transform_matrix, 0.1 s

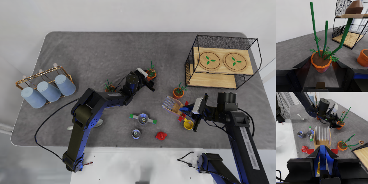R 231 -200 169, 34 69 -63, 90 -45 0, 14. L 473 -58 65, 71 -64 -29, -67 -75 -1, 59. Camera -7 2 887, 41 1 -91, 1 -100 -1
right matrix: 0.284 0.895 0.344 0.231 0.568 -0.446 0.692 -0.200 0.773 -0.001 -0.635 0.169; gripper: 0.014
left matrix: 0.215 -0.667 0.713 0.473 -0.202 -0.745 -0.636 -0.058 0.955 -0.007 -0.295 0.065; gripper: 0.059

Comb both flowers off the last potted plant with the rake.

right matrix: 0.253 0.880 0.403 0.216 0.488 -0.476 0.732 -0.219 0.835 0.012 -0.550 0.156; gripper: 0.000
left matrix: 0.231 -0.663 0.712 0.479 -0.206 -0.748 -0.631 -0.058 0.951 -0.001 -0.310 0.051; gripper: 0.018
